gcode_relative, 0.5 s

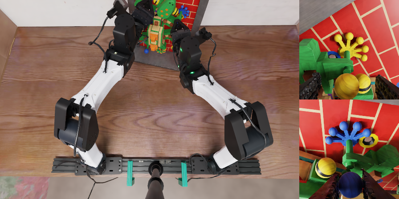R 513 -84 296, 99 11 -5, -3 -17 -98, 23. L 545 41 357, 94 -33 0, -16 -47 87, 57. Camera 0 21 873, 34 1 -94, 0 -100 -1

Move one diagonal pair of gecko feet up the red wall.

T1 G91 G1 X0.0 Y0.0 Z0.0 A0.0 B0.0 C0.0 S12.1
T2 G91 G1 X-34.7 Y19.0 Z-13.6 A-1.5 B1.4 C-0.1 S58.2
